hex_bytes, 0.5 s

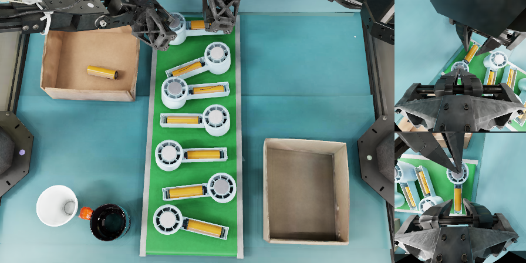R 19 698 466, -30 95 -5, -7 3 100, 28. L -70 684 459, 57 72 40, 58 -1 -81, 0. Camera 781, -1 96 27, 100 1 0

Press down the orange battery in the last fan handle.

8468027308118057EDA9F7F37FD801800800800FFF
